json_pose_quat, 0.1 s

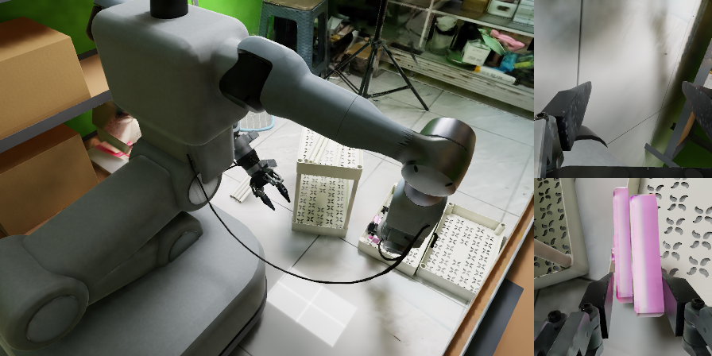R 334 -423 96, 49 34 -80, 28 -93 -23, 36. L 178 -161 198, -2 -76 -65, 18 -64 74, 72. Camera -498 -622 1054, 59 45 -67, 61 -79 0
{"right": {"position": [0.334, -0.423, 0.096], "rotation": [0.150, -0.944, -0.103, -0.276], "gripper": 0.036}, "left": {"position": [0.178, -0.161, 0.198], "rotation": [0.415, 0.905, 0.077, -0.047], "gripper": 0.072}}

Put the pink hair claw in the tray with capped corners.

{"right": {"position": [0.369, -0.440, 0.101], "rotation": [0.115, -0.945, -0.106, -0.287], "gripper": 0.000}}
